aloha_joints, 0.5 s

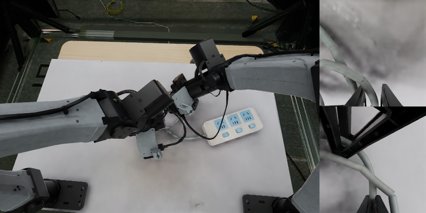R joints 31 117 64 -15 -49 -105, 280 11 32, -19 78 -60, 61 57 55, 6. L joints -53 96 50 -23 -6 112, 220 41 27, 29 -22 -93, -22 93 -29, 17. Camera 53 -5 558, 37 6 -93, 7 -100 -3
[-0.930, 1.679, 0.869, -0.399, -0.100, 1.954, 0.18, 0.548, 2.046, 1.123, -0.260, -0.864, -1.831, 0.06]

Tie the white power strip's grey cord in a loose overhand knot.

[-0.963, 1.534, 0.889, -0.593, -0.135, 1.851, 0.17, 0.548, 2.044, 1.123, -0.258, -0.870, -1.826, 0.00]
